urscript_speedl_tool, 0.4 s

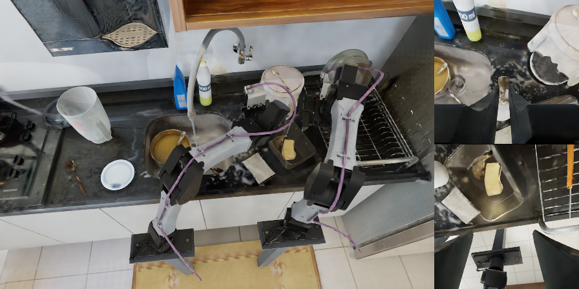R 323 736 506, 1 92 39, 99 4 -11, 87. L 100 757 598, -20 33 92, 97 -8 24, 13. Camera 983, -2 85 52, 100 2 0

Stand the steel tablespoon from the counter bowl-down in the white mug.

speedl(in_tool([0.000, 0.000, 0.000, 0.00, 0.00, 0.00]), a=5) # right
rq_move(0) # right
speedl(in_tool([-0.045, -0.005, 0.017, 0.00, 0.02, 0.00]), a=5) # left
rq_move(255) # left
